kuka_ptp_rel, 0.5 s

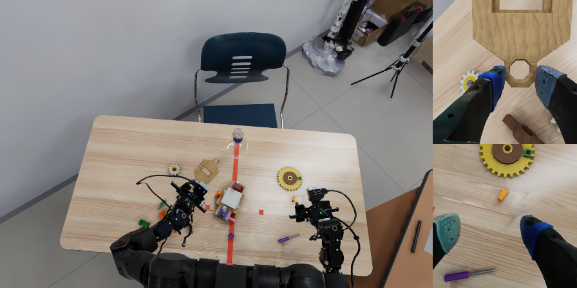R joints -12 36 10 102 37 15 -52, 300 -251 155, 62 16 -77, 25 -97 0, 50. L joints -22 -45 65 84 -25 22 11, 353 151 105, 83 -18 -53, -45 -77 -45, 26. Camera -28 50 1249, 44 3 -90, 9 -100 1

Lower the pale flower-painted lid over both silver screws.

R: PTP_REL {A1 -4.00, A2 3.64, A3 2.89, A4 11.01, A5 10.54, A6 6.62, A7 -3.91}
R: GRIP(35.9)
L: PTP_REL {A1 -1.93, A2 -8.28, A3 7.02, A4 3.06, A5 27.40, A6 3.45, A7 -14.48}
L: GRIP(0.0)
